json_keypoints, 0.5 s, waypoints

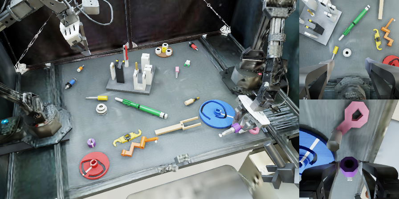R -253 -279 48, -2 31 -95, -100 -6 0, 34. L 19 236 354, 0 -39 -92, -100 0 0, 51. Camera -712 228 864, 64 -19 -74, -29 -96 0
{"right": {"points": [-250.9, -315.5, 162.4, -226.4, -277.2, 48.2, -279.8, -280.5, 48.1]}, "left": {"points": [18.7, 282.7, 464.9, -16.3, 236.4, 354.1, 54.4, 236.3, 354.3]}}

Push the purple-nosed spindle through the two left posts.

{"right": {"points": [-251.8, -315.4, 190.1, -244.1, -278.1, 75.8, -264.1, -279.3, 75.9]}, "left": {"points": [18.8, 282.6, 464.9, -16.1, 236.5, 354.0, 54.3, 236.3, 354.3]}}
